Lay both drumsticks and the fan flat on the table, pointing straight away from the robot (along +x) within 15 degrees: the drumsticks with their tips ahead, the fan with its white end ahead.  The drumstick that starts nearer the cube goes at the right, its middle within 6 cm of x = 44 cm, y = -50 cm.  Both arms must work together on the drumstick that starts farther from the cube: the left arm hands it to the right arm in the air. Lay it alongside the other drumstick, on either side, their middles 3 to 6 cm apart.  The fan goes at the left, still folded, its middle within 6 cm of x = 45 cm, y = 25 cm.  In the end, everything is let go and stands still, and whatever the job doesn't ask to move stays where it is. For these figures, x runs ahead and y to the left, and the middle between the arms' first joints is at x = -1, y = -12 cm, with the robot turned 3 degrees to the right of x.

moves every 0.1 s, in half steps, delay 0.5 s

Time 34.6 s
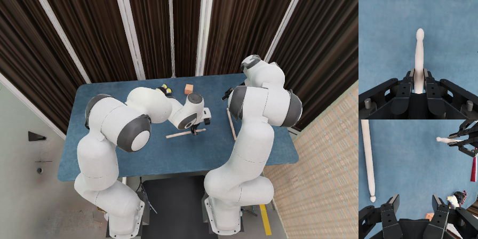C559 R573746435437578494423437493058e571632347 L522764394502600502522502402014e458627329

L522490546493446480490
L523490550491446479490
L523494550491448479490
L523496553491448479490
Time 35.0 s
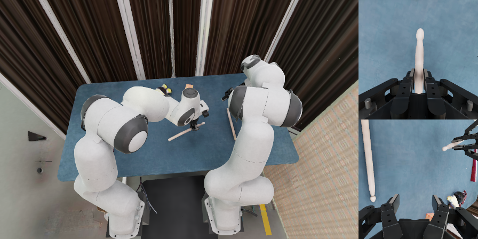C559 R573746435437578494423437493058e571632347 L522760398509600501549497413014e456626328

R497500490 L524500555490448480490
R494500479 L525502556489448479490
R483498452 L527504558487448480490
R476492425 L525508559486448478490
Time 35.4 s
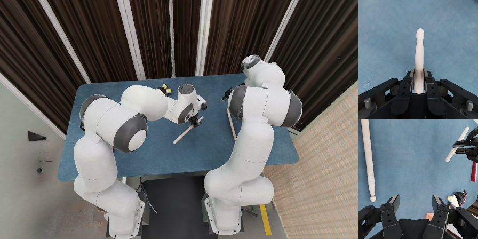C559 R573746435437578494423437493058e571632347 L524758401516599502568490427014e456626328

R477488434 L523512550489462483490
R474484424 L523514550489464483490
R472484418 L526514551488462481490
R478486429504496499500 L525514546489468483490
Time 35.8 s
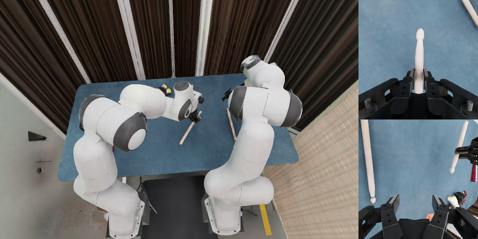C559 R572747434437578494423437493058e571631346 L525755406523597502583482448014e455626329

R470488422504494499500 L523512550489466483490
R464488417504494499500 L525510552487462483490
R469490430504494499500 L524510547488466484490
R456488433506494498500 L525510549488466484490
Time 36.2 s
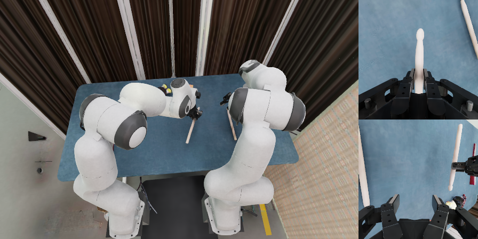C559 R569746425437577494423437495058e569627340 L526754410529596503591474467014e455626330

R446488436506494498500 L523510550487464483490
R450488448506494498500 L522512546488470484490
R436488459504494499500 L520514543489476486490
R424486470 L519514538490480487490
